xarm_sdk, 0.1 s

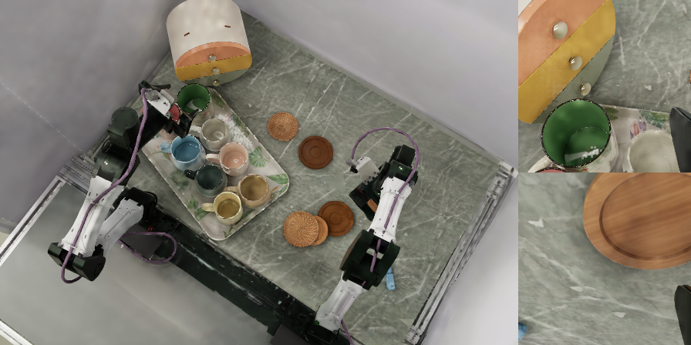R 412 -269 61, -3 7 -100, 97 -25 -5, 92. L 282 316 331, 98 -8 -16, -10 -99 -13, 92. Camera -21 -125 1439, 22 15 -96, 56 -83 0
right.set_servo_cartesian([411.9, -269.5, 61.1, -177.3, -3.7, 75.1])
right.set_gripper_position(846)
left.set_servo_cartesian([281.7, 316.1, 331.3, -140.3, -78.1, -44.9])
left.set_gripper_position(844)

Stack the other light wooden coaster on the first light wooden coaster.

right.set_servo_cartesian([384.7, -243.7, 68.8, -177.8, -14.0, 85.7])
right.set_gripper_position(850)
left.set_servo_cartesian([281.7, 316.1, 331.3, -140.1, -78.1, -45.1])
